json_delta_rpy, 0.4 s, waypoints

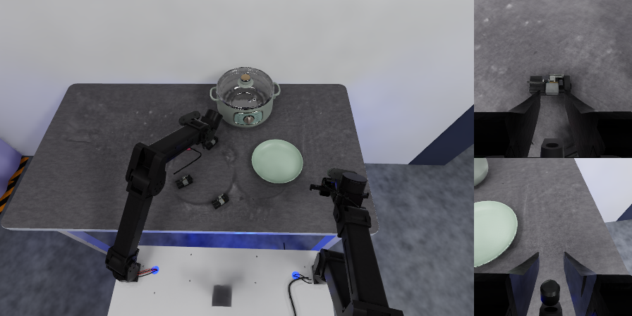R 270 -358 124, 75 -14 -65, -19 -98 0, 31. L 534 145 40, 59 38 -71, 54 -84 0, 31. Camera -122 -44 926, 52 1 -86, 1 -100 -1

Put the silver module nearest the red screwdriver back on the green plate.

{"right": {"rotation": {"roll": 0.0, "pitch": 0.0, "yaw": -0.1}, "grip": 0.36}, "left": {"position": {"x": 3.8, "y": 2.7, "z": -7.8}, "rotation": {"roll": 0.1, "pitch": -0.2, "yaw": 0.4}}}
